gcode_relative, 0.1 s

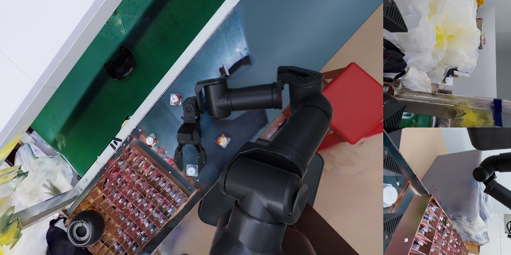R 193 -130 32, -19 91 -37, 98 20 0, 62. L 481 349 240, 94 -23 -25, -24 -97 -2, 108. Camera 94 -336 853, 16 6 -99, -96 -24 -17

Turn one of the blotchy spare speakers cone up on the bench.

T1 G91 G1 X-0.3 Y1.3 Z-2.6 A0.0 B0.0 C0.0 S62.0
